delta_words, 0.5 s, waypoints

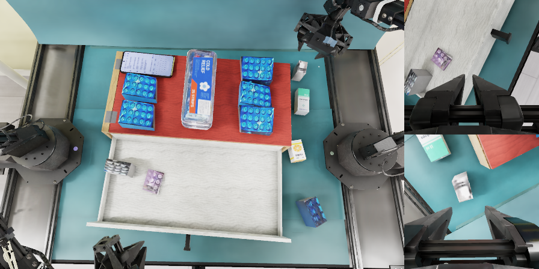R 334 697 465, -11 99 -9, -86 -5 51, 46. L -137 657 -88, 40 78 49, 37 35 -86, 10. Camera 806, 1 96 28, 100 -1 0

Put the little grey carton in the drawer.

R right 1 down 9 near 9 tipnear 3 tipright 1 open 1 L left 3 down 65 near 1 tipaway 4 ccw 3 close 1
